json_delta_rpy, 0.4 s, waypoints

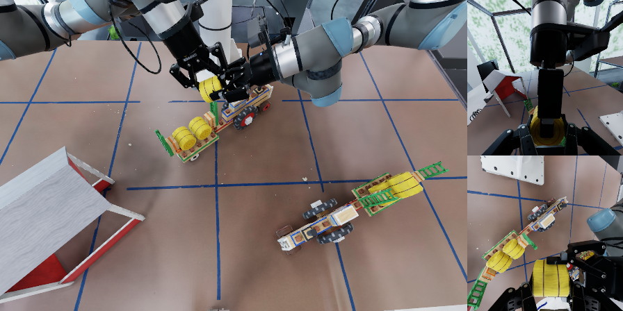R 419 -7 302, 21 46 -87, 1 88 47, 61. L 417 -5 301, -1 -88 -47, -98 9 -15, 61. Camera 803 5 700, -42 7 -90, 6 100 5

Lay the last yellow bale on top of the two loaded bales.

{"right": {"position": {"x": -1.4, "y": -0.2, "z": -2.0}, "rotation": {"roll": -0.1, "pitch": 0.2, "yaw": 0.0}, "grip": 0.60}, "left": {"position": {"x": -0.6, "y": -0.8, "z": 0.1}, "rotation": {"roll": -0.1, "pitch": 0.0, "yaw": -0.2}, "grip": 0.84}}
